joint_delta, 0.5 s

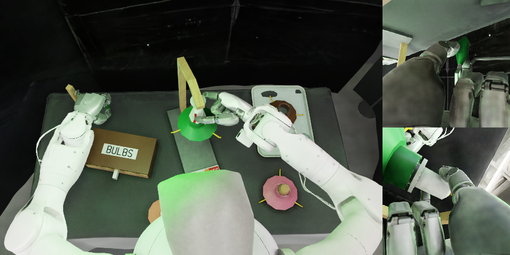R joints 63 -50 27 105 -50 3 -12, 459 3 328, -15 94 -31, -98 -9 19, 31, tips -49 -75 198, -46 -115 198, -26 -78 97, -6 -80 91, 13 -86 81. L joints 45 -49 44 69 -122 1 2, 598 325 116, 37 -18 -91, 93 15 34, 11, tips -41 87 191, -42 108 192, -25 79 97, -4 81 92, 15 86 82. Camera 48 38 1169, 40 -2 -92, -3 -100 0

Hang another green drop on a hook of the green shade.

R461480488639420234327487t500500500i500500500m500500500l500500500 L500500500500500500500492t500500500i500500500m500500500l500500500
